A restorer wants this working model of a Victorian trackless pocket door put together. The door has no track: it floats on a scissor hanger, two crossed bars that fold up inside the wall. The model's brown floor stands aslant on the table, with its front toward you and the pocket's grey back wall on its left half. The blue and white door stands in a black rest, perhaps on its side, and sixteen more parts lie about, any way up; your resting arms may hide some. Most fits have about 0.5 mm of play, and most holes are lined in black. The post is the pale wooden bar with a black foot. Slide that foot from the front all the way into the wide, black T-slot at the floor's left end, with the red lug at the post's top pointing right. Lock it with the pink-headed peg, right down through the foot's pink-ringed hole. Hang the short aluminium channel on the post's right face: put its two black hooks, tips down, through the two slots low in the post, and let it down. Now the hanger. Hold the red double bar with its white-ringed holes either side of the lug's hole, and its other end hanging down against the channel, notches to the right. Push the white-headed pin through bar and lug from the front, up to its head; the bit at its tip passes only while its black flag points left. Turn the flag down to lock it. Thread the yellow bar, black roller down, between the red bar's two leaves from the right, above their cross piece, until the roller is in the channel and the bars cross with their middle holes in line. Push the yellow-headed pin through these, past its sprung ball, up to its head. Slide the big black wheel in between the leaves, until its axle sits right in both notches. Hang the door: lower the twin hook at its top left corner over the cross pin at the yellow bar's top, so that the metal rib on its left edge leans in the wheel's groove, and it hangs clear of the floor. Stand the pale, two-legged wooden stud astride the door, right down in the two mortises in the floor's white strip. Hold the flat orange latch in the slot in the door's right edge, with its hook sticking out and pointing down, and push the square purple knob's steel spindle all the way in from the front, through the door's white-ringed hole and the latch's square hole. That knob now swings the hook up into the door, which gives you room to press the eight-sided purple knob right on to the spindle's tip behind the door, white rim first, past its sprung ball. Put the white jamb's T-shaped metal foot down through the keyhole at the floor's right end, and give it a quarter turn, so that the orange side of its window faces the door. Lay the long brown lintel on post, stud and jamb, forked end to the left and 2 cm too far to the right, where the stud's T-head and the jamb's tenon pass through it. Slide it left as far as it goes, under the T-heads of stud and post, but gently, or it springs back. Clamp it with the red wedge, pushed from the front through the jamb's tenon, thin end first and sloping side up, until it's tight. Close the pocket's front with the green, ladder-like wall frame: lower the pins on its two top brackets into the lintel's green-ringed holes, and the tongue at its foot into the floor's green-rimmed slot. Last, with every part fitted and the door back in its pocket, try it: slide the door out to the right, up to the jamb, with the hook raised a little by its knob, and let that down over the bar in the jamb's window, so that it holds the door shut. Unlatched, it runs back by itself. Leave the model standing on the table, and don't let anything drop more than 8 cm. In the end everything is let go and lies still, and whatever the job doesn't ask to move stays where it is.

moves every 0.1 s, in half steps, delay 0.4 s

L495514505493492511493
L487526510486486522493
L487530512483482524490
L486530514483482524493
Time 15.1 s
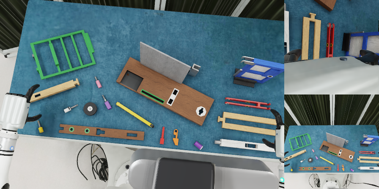C578 R610730273476581554508446584103e616666190 L408729296538579548509445583103e379663220

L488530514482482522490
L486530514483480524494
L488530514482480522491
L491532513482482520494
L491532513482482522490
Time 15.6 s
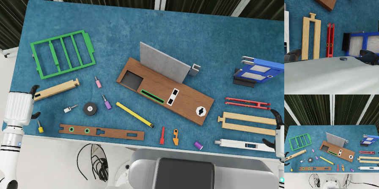C578 R610730273476581554508446584103e616666190 L404737299512591540507459591087e380661223

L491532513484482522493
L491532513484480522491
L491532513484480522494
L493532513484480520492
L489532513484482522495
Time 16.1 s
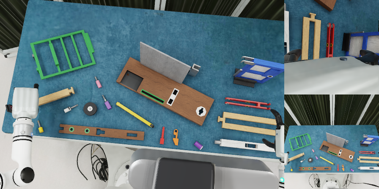C578 R610730273476581554508446584103e616666190 L400745302483595526500474597068e383664230

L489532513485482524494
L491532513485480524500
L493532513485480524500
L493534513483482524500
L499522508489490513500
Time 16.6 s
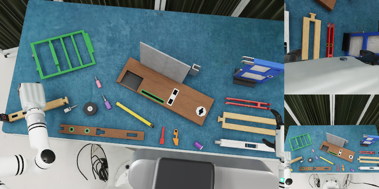C578 R610730273476581554508446584103e616666190 L395753305459591507488487598053e391672242

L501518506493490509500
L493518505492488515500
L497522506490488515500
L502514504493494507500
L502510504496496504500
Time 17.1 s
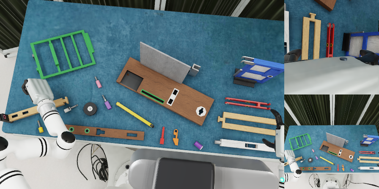C578 R610730273476581554508446584103e616666190 L393759307443582491477495597051e402681251

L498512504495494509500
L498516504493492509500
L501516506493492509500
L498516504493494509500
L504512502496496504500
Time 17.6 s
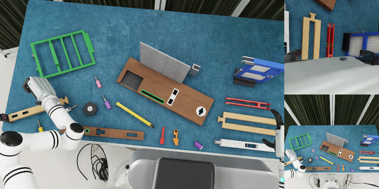C578 R610730273476581554508446584103e616666190 L391762308436574481470498595051e409685255

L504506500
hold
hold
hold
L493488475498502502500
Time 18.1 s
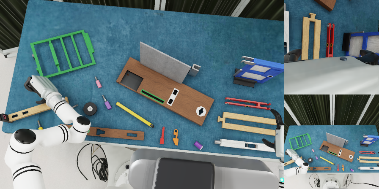C578 R610730273476581554508446584103e616666190 L391765309433570476466500594051e414689256

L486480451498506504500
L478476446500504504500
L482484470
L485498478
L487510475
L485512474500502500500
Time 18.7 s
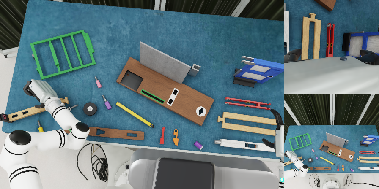C578 R610730273476581554508446584103e616666190 L389762302431569477468501595051e411688255

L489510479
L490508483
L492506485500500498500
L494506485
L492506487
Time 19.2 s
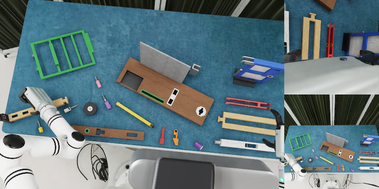C578 R610730273476581554508446584103e616666190 L386763297431569478469500595051e407688252

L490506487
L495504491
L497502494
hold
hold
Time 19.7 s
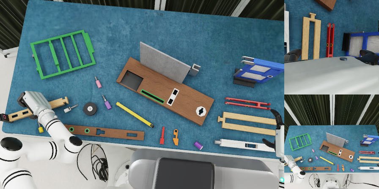C578 R610730273476581554508446584103e616666190 L384765293432570478469500595051e405688250

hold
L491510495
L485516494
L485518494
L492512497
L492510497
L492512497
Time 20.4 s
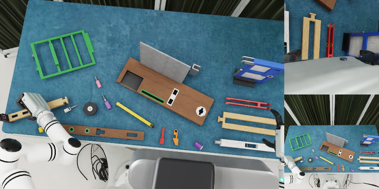C578 R610730273476581554508446584103e616666190 L382766292432569478469500595051e405689249

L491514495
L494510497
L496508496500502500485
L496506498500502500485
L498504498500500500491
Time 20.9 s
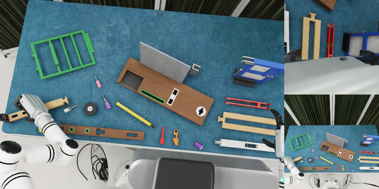C578 R610730273476581554508446584103e616666190 L380769292432569478469500595051e404690248

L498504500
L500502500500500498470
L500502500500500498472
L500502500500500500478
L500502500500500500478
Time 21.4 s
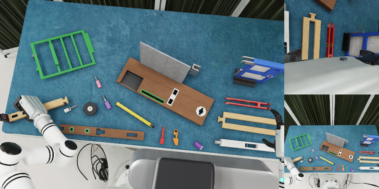C578 R610730273476581554508446584103e616666190 L379770291431569478470500595032e404691247

L502502500500500500478
hold
hold
hold
hold
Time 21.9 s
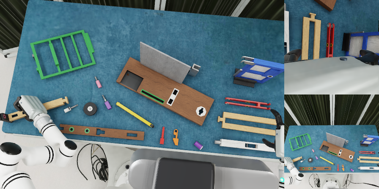C578 R610730273476581554508446584103e616666190 L379770291431569478469500595028e403690247

L502486500
L502470500
L496458502
L493456505
L494472503
L496486502
L498496502
L498496502
L498496502
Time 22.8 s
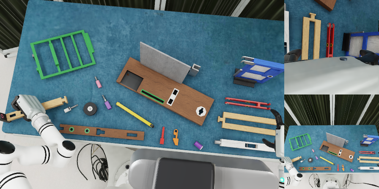C578 R610730273476581554508446584103e616666190 L379763291432570478470500595028e401686248

L498496502
L498496502
L498496502
L498496502
L498496502
L498496502
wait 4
L520484514505510489490
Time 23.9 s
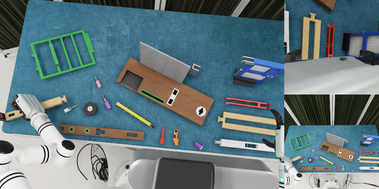C578 R610730273476581554508446584103e616666190 L379763291432570478470500595028e400684248

L539468528512520478490
L548460535515526474490
L550464528513526474490
L530480515506514485490
L534480512505514487490
L552476514508520479490
L538482512508516485490
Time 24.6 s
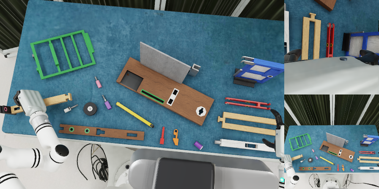C578 R610730273476581554508446584103e616666190 L389756297443582495485495599028e396677247

L535484504506514485490
L555480502509518477490
L543482505508516483490
L540486499506514485490
L556482497508516479490
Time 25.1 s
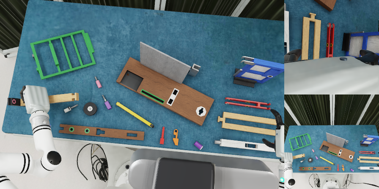C578 R610730273476581554508446584103e616666190 L399751300455589507496490599028e391670245

L548486498506514483490
L546488501504514481490
L559488501503516473490
L549490502502514482490
L547494505500514482490
